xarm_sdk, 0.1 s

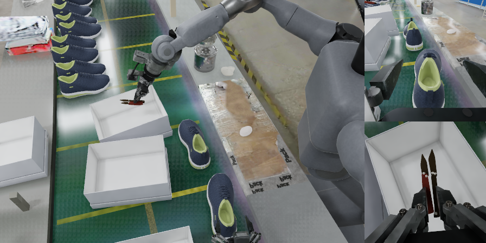R 735 -104 163, 46 12 -88, 26 -96 1, 16. L 282 324 152, 22 -93 -28, -97 -23 0, 88. Camera 367 700 1039, 13 -63 -76, -98 -20 0
right.set_servo_cartesian([735.2, -104.1, 162.7, 179.5, -28.1, 15.4])
right.set_gripper_position(159)
left.set_servo_cartesian([282.1, 323.5, 151.5, 179.5, -73.9, -76.0])
left.set_gripper_position(845)

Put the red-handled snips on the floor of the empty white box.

right.set_servo_cartesian([747.0, -96.1, 165.4, 179.7, -28.6, 13.8])
right.set_gripper_position(0)
left.set_servo_cartesian([282.1, 323.5, 151.5, 179.6, -73.9, -76.1])
left.set_gripper_position(850)
